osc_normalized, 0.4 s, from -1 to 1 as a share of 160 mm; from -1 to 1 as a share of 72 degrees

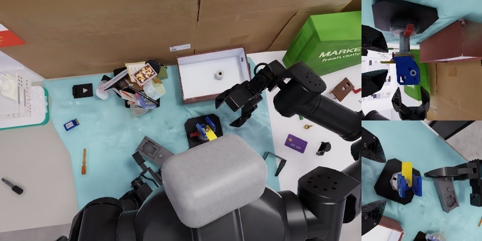R 282 -127 197, -26 41 -88, 86 51 -2, 69. L 190 -19 117, 56 -83 -7, 0 -8 100, 31. Camera 139 44 1116, 16 -2 -99, -12 -99 0

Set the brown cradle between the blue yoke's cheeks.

[0.083, -0.617, 0.152, -0.094, -0.125, 0.065, -0.57, -0.100, 0.624, -0.008, 0.188, 0.024, 0.132, 0.19]
